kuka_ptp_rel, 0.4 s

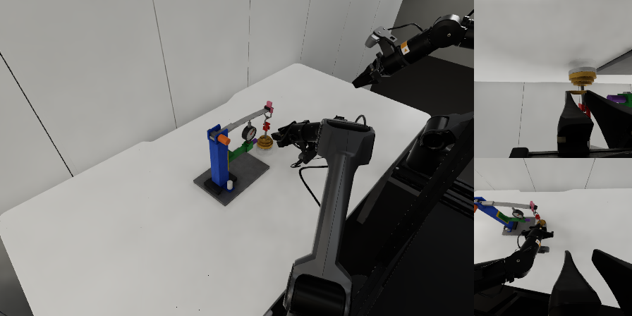R joints 11 46 -41 1 49 5, 230 -257 280, 64 14 -76, 11 -99 -9, 37. L joints -65 144 -102 78 51 61, 386 -118 78, 85 -4 -53, 2 100 -4, 28. Camera -30 517 686, 50 -52 -69, -72 -69 0

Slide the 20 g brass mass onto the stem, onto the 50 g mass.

R: GRIP(37.3)
L: PTP_REL {A1 0.22, A2 0.19, A3 0.31, A4 0.60, A5 -0.38, A6 -0.52}
L: GRIP(0.0)
